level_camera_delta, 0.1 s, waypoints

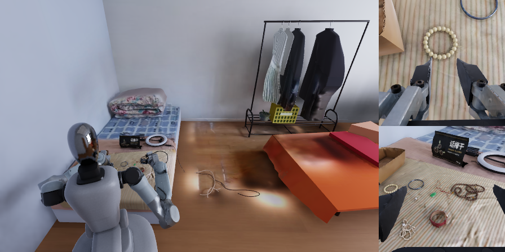R -376 1023 1290, -55 26 79, 82 0 57, 92. L -730 1203 1345, -2 84 55, 100 0 5, 27. Camera 1275, 0 49 87, 100 0 0

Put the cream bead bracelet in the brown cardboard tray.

L514512517495500500499
